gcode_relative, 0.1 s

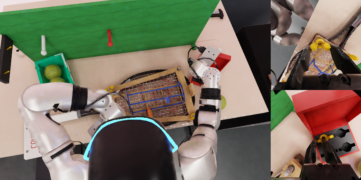R 339 -309 36, 39 -37 -84, -70 -72 -1, 16. L 149 65 76, -1 10 -99, 80 60 5, 46. Camera 59 -4 692, 31 -4 -95, -11 -99 0

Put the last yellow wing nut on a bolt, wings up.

T1 G91 G1 X0.0 Y0.0 Z0.0 A0.0 B0.0 C0.0 S0.0
T2 G91 G1 X-0.1 Y0.6 Z-0.4 A-0.9 B-0.1 C0.1 S0.0
